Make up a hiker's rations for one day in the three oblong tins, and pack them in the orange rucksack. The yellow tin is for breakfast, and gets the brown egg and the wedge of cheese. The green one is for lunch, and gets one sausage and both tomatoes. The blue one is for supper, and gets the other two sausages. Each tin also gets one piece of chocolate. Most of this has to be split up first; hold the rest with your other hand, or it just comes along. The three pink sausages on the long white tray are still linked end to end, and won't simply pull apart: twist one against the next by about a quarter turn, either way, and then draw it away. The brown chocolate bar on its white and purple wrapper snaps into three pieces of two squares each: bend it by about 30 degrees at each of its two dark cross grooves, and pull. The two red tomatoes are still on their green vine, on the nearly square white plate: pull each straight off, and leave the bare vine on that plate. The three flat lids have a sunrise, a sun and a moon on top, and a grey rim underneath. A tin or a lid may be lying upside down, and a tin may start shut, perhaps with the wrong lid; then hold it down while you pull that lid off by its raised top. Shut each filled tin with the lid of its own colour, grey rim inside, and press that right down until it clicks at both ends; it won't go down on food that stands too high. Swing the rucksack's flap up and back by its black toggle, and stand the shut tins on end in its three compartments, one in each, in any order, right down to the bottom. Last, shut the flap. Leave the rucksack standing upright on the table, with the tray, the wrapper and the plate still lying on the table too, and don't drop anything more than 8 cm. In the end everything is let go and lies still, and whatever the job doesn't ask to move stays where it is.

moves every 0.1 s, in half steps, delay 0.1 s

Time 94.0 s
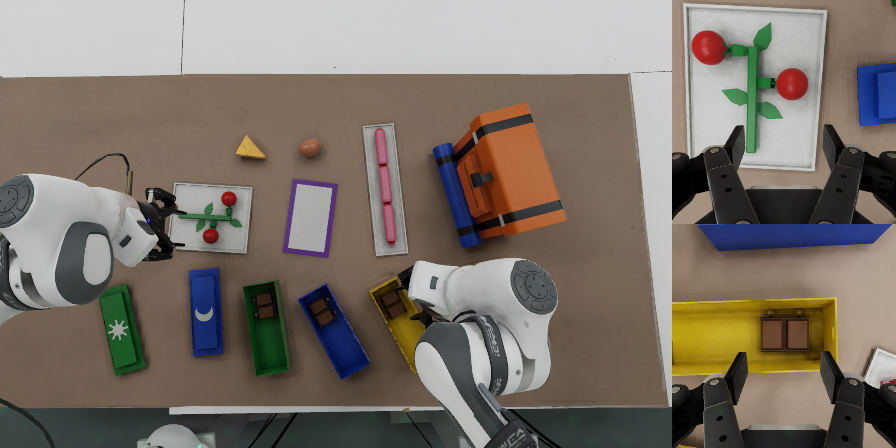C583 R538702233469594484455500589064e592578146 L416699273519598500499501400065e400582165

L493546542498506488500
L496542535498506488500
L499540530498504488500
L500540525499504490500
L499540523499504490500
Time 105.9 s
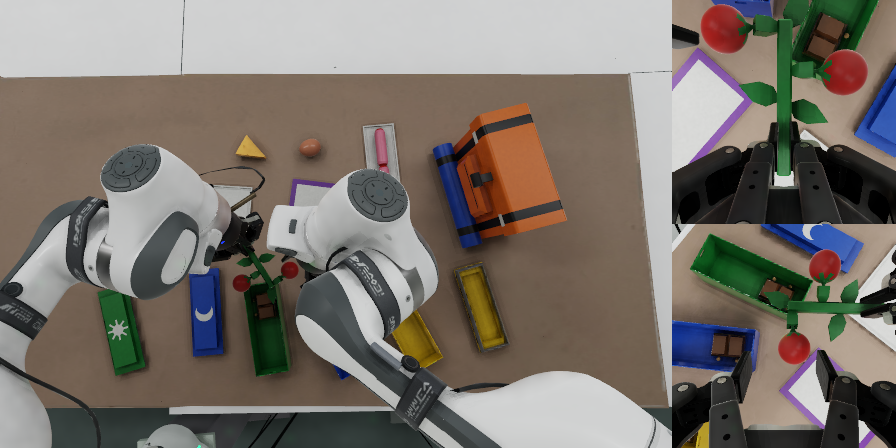C583 R482677250463589474441500581057e585590180 L456686260514597479418500443012e407583168

R498504520503504495500
R495504512
R497502505
hold
hold
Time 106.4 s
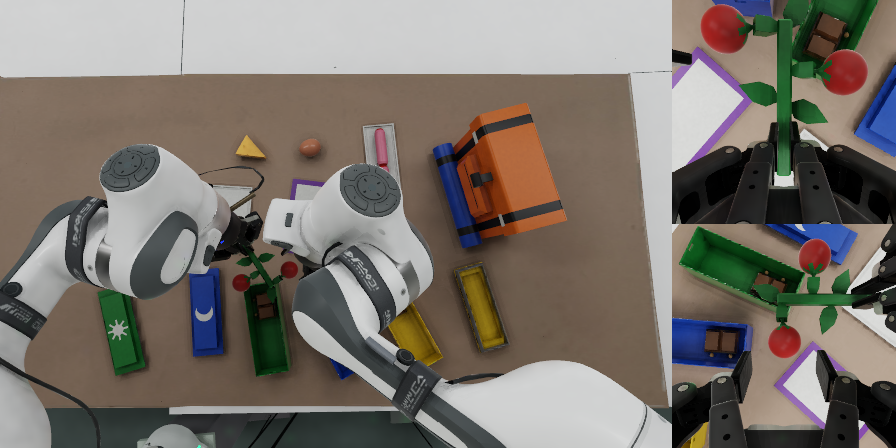C583 R481678253464590475443500582057e585592182 L455686261514597479418500443012e407583168

R503498497
R503498497
R503498497
R504498499
R504498499
R504498499
R504498499
R504498499
R504498499
R504498499
R504498499
R504498499
R504498499
R504498499
R504500499
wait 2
R504502499
R501508497
R501514496
R498524492
R493532492
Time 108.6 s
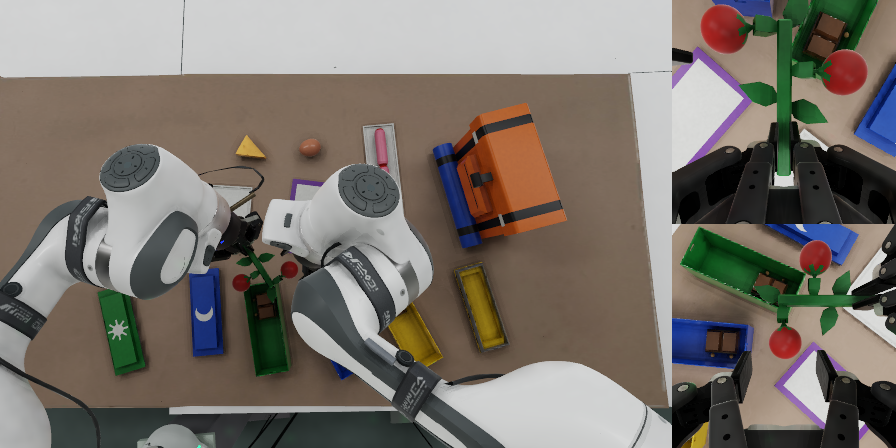C583 R481678252465590475443500582057e585592182 L455686261514597479418500443012e407583168

R492530494
R487530498
R483530499
R479530500
R479530500
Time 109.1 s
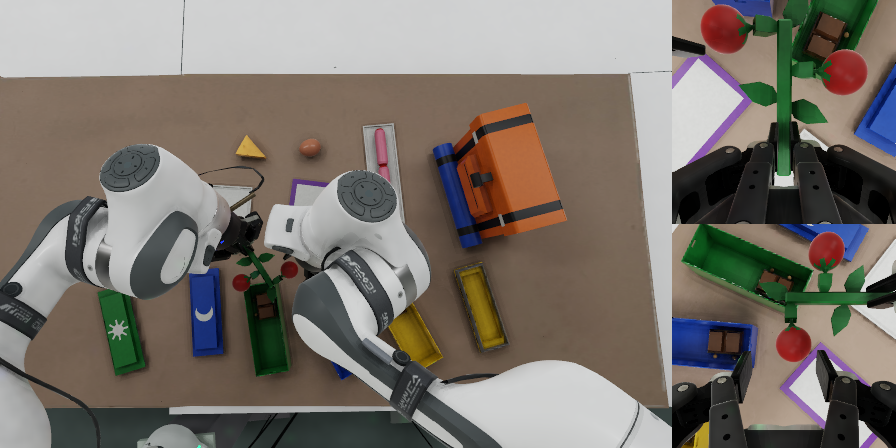C583 R482681250466590474443502582057e585592182 L455686261514597479418500443012e407583168

R477530501
R475532502
R476530504
R477526505
R479522507
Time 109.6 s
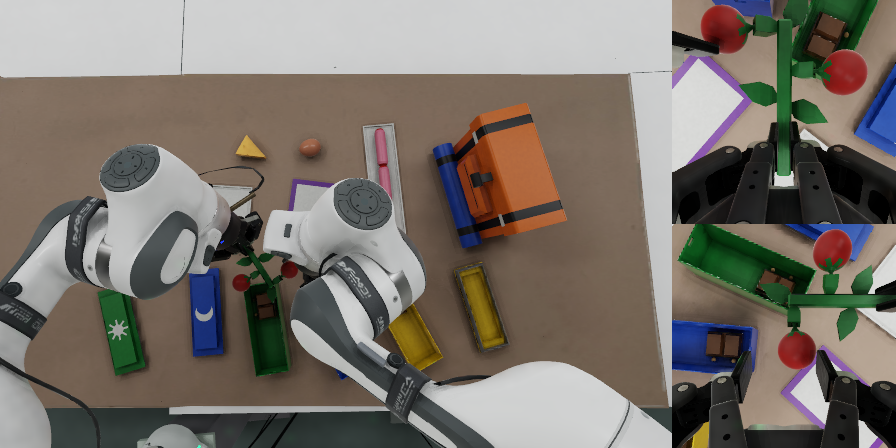C583 R481684249466591475443501582057e584592182 L455686261514597479418500443012e407583168

R480520509
R480518511
R483518507
R489512506
R493506504
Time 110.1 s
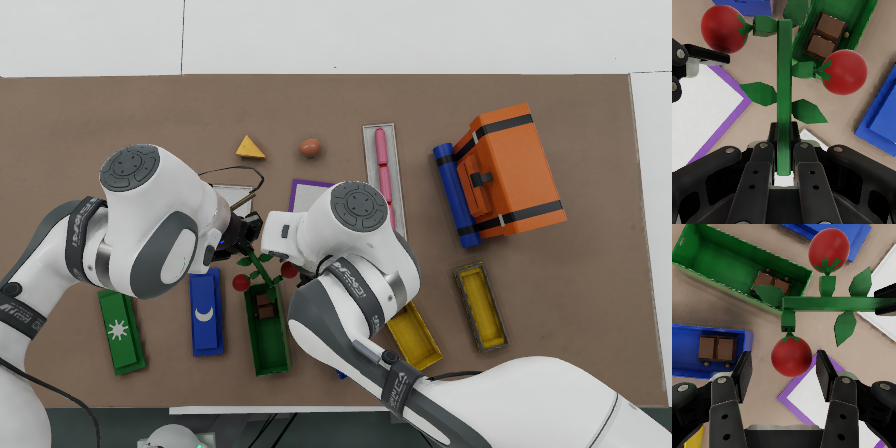C583 R479686249465590475443500582057e584593183 L455686261514597479418500443012e407583168

R497498505
R499494504
R499492504
R499494503
R500496500
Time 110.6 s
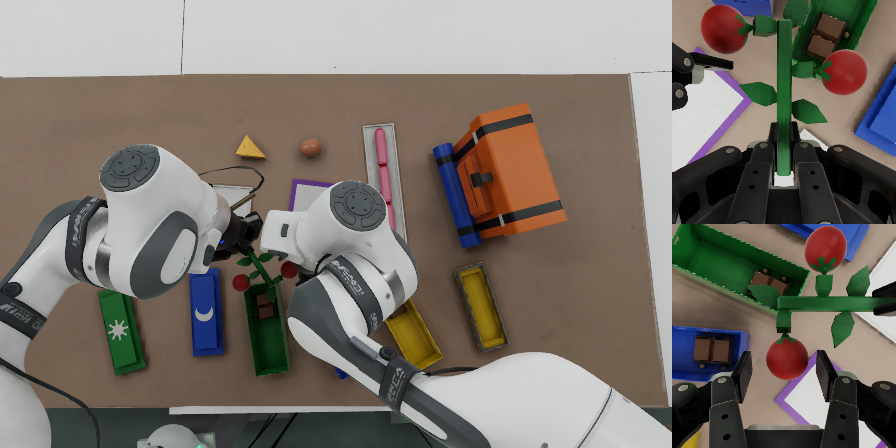C583 R478687250464590476443500582057e583593184 L455686261514597479418500443012e407583168

hold
hold
hold
hold
hold
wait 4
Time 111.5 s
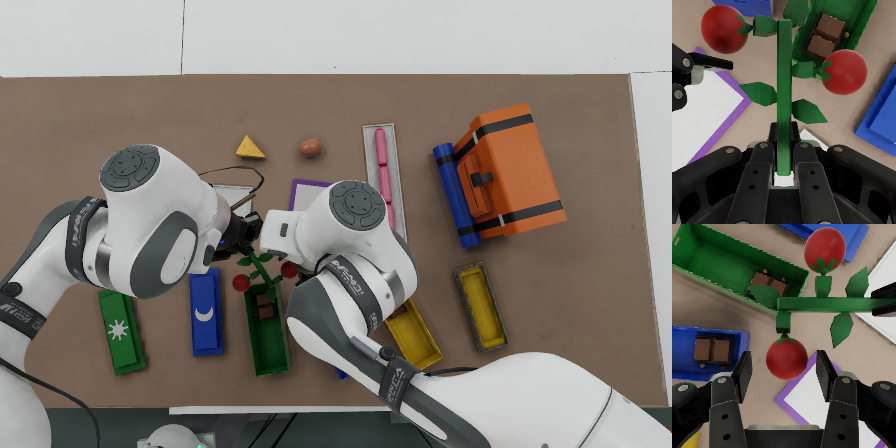C583 R478687250465590476443500582057e583593184 L455686261514597479418500443012e407583168

hold
R500498500501500502460
R500500500501500502460
R500500500501500502460
R500500500501500502460
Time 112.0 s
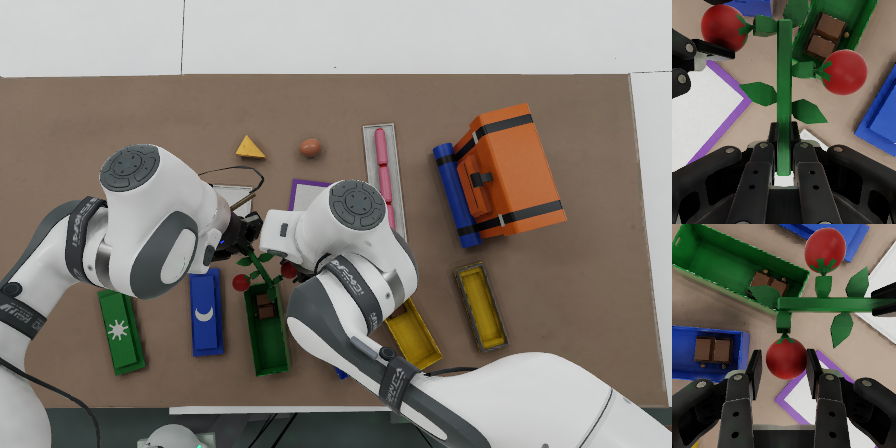C583 R478687250465590476443500582038e583593184 L455686261514597479418500443012e407583168

R500500500501500502465
R500500500501500502465
R500500500501500502465
hold
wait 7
R507500502 L499500498
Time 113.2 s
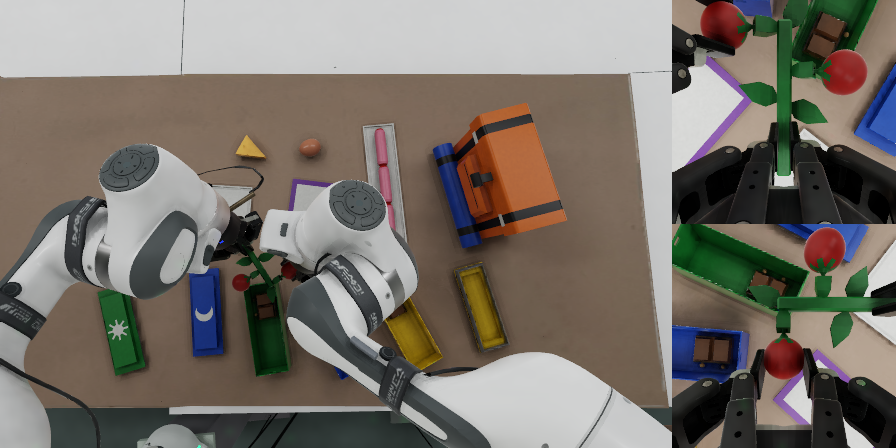C583 R478687250465590476443500582035e583593184 L455686261514597479418500443012e407583168

R513500506 L499500496
R523500514 L494500494
R531498519 L489502491
R540498525 L483502487
R547498527 L477502482
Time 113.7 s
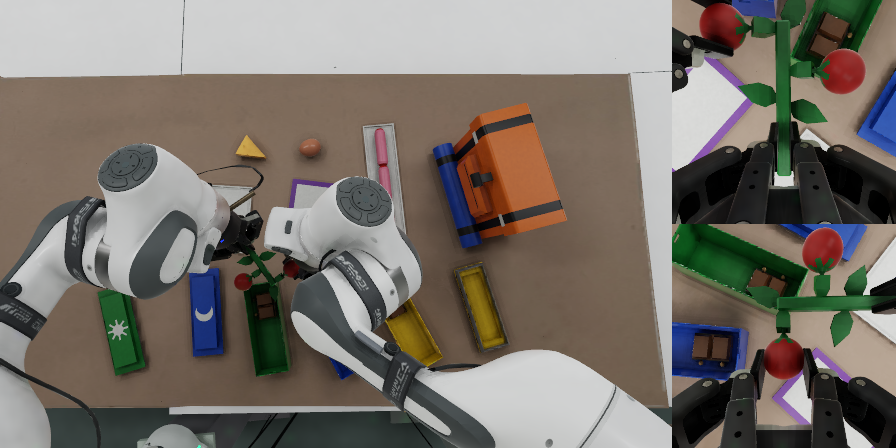C583 R479687251463590475443499582035e584593184 L456686261516597480418501442012e407583168

R543500524 L474504479
R548500525 L469504474497504505490
R550500526 L464504472496504506490
R553500529502502493490 L460506469496504506490
R555500528502502493490 L460506467496504506490
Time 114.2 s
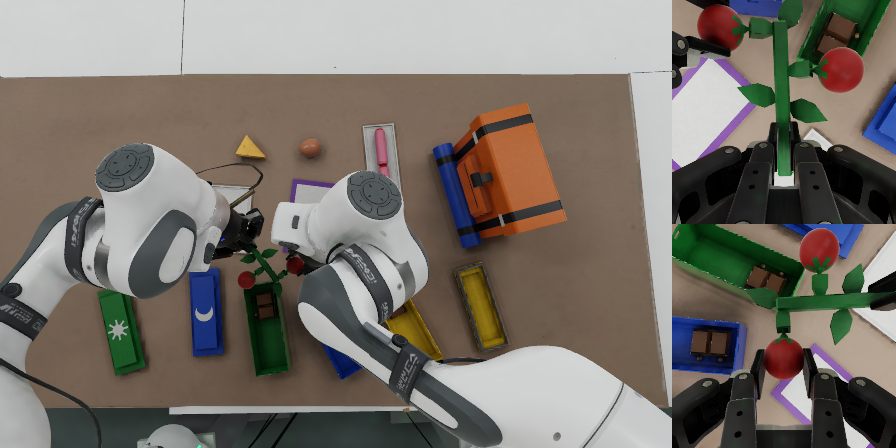C583 R481687253462589475443498582035e585593185 L457686262517597481419503441012e407583167

R558500530502500493490 L457506465496506506490
R554500523502500493490 L461502471497504505490
R538500509500498494490 L470498480
R523498495500496494490 L476498485
R515496489499496492490 L481498487
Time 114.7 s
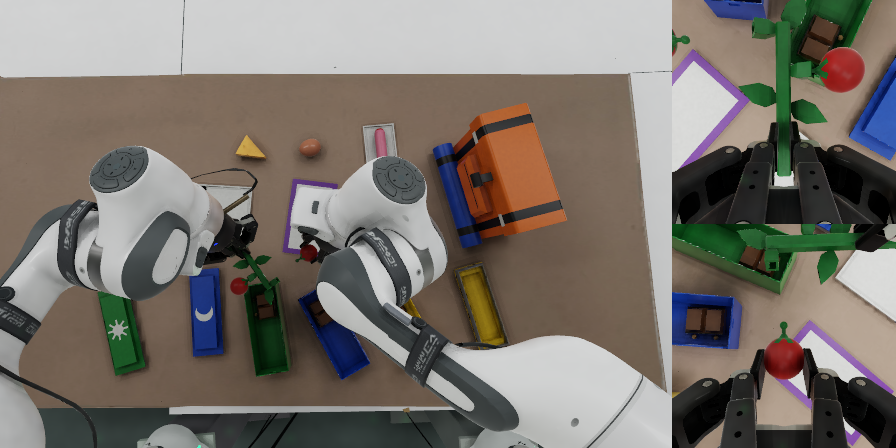C583 R488687259461589477445497583035e587593185 L453687259516596478418501443012e406583166

R513496487498496492490 L481500487
R513496487498496492490 L482500489
R513496487498496492490 L482500489
R513494487500496494490 L482498491
R510494493500498494490 L488498495
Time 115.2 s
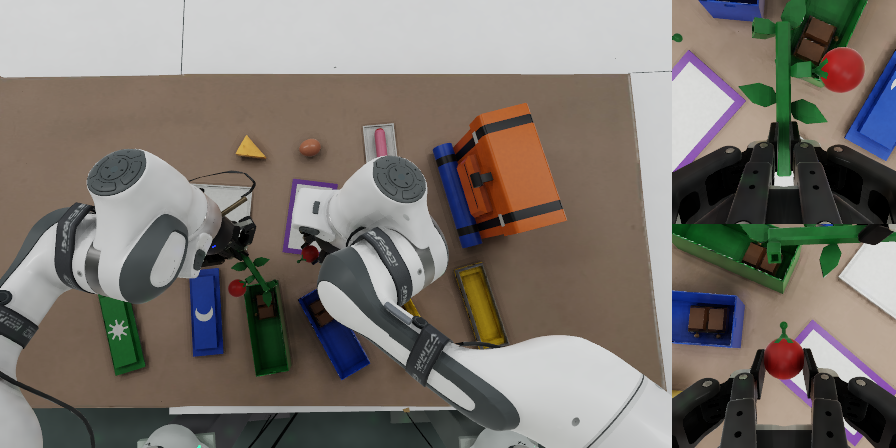C583 R488687258462589476444498583035e588593185 L452687258516596477418500443012e406582165

R509494495 L493500498
R506498498
L499504504
L500504506
R498504501 L500504506
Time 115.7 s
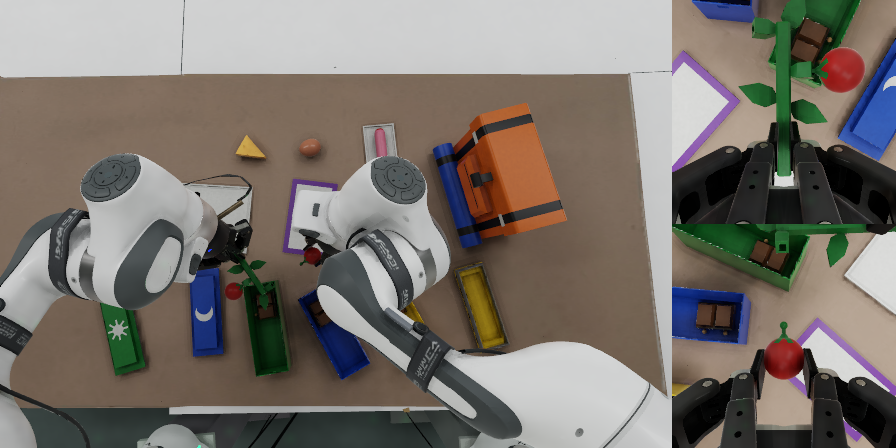C583 R490686258464590476443499582035e587592184 L451686257516596478418500443012e406582164

L500504506
L499504504
L501502504
L503502503
L503502503
